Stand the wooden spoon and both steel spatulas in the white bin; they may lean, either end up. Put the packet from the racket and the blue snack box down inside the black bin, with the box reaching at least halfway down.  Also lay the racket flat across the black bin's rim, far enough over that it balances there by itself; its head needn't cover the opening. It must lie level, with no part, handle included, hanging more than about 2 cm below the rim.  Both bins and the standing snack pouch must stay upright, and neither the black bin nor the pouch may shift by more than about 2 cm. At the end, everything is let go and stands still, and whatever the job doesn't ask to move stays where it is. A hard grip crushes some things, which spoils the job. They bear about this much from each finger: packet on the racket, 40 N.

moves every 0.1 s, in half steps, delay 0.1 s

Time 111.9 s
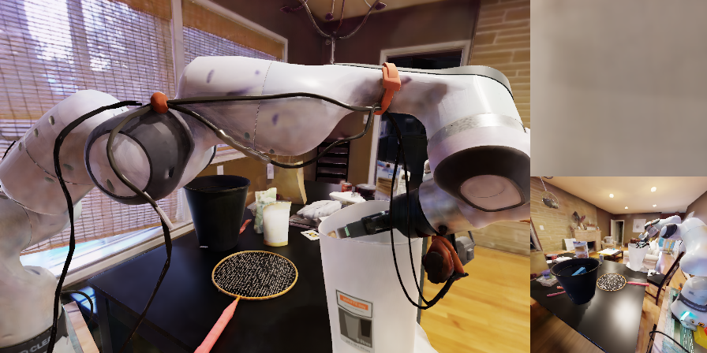C513 R542558383445553565421494439043e466510344

R493484509510498499500
R497490505506498499500
R496494503
R496496503
hold
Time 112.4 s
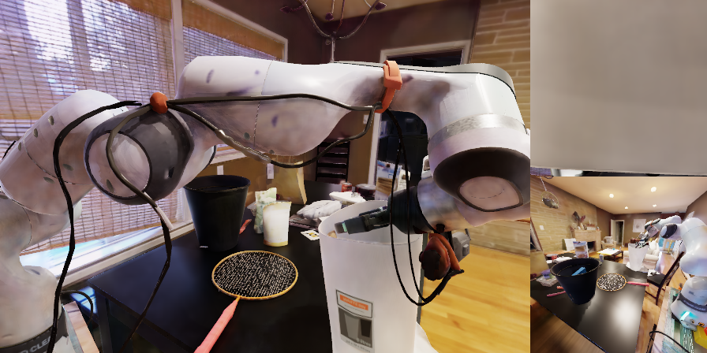C513 R542556384444550566422497437043e465509344

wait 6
R499482504492504497500
R497464508483506494500
R491436523469512492500
R487420534454518490500
R473424548446520491500
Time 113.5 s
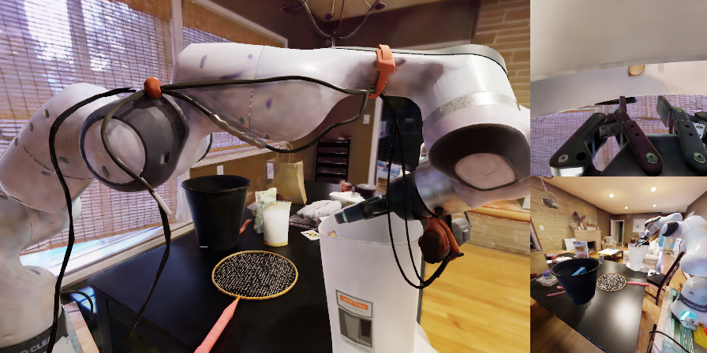C513 R542548387448556564420495440043e461502347

R460432556442524492500
R446464560443526494500
R436494562445528494500
R445516540459522498500
R442538534464520499500
